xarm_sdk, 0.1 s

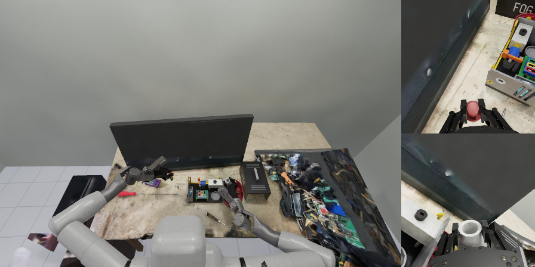R 461 -224 172, 97 14 -18, 23 -71 66, 36. L 525 129 165, 43 -69 -58, -85 -53 0, 19. Camera -82 -40 1149, 70 -2 -72, -2 -100 1
right.set_servo_cartesian([461.3, -224.0, 172.3, 105.4, -46.7, 87.1])
right.set_gripper_position(420)
left.set_servo_cartesian([525.1, 128.9, 164.5, -180.0, -54.9, -58.0])
left.set_gripper_position(218)

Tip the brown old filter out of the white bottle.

right.set_servo_cartesian([464.2, -207.2, 183.1, 102.3, -54.4, 84.0])
right.set_gripper_position(0)
left.set_servo_cartesian([525.2, 129.2, 164.3, -179.9, -54.9, -58.0])
left.set_gripper_position(0)
